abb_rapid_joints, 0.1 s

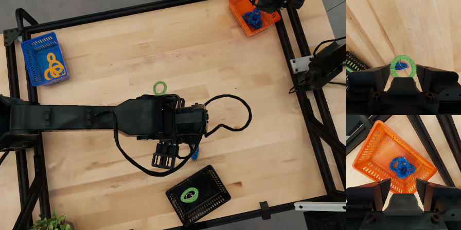R joints -64 91 64 -62 0 -119, 246 -343 94, 0 0 -100, -57 -82 0, 45. L joints -7 124 104 -58 6 12, -94 2 88, -15 -19 -97, 93 -37 -7, 45. Camera -130 9 714, 15 -2 -99, -20 -98 -1
T_ROB_R: MoveAbsJ [-63.8,90.8,64.1,-62.3,0.1,-118.7], vmax, fine, tool0;
T_ROB_R: g_MoveTo 45.3;
T_ROB_L: MoveAbsJ [-6.7,123.9,103.8,-57.6,6.4,12.1], vmax, fine, tool0;
T_ROB_L: g_MoveTo 45.0;

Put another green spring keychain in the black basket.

T_ROB_L: MoveAbsJ [-9.8,124.9,105.5,-55.6,8.0,15.1], vmax, fine, tool0;
T_ROB_L: g_MoveTo 0.5;
